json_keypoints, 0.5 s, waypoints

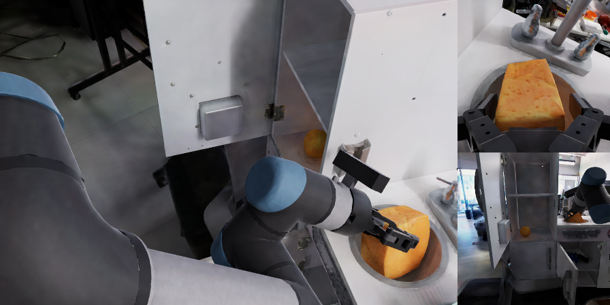R 785 -4 112, 74 -28 -62, -7 -94 33, 80. Camera 303 -251 807, 36 57 -74, 85 -53 0
{"arm": {"points": [696.5, 29.4, 186.1, 788.5, 43.3, 95.2, 781.3, -50.7, 128.7]}}

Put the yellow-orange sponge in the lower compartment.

{"arm": {"points": [699.6, 28.9, 183.3, 789.9, 18.8, 101.0, 786.2, -28.4, 118.1]}}
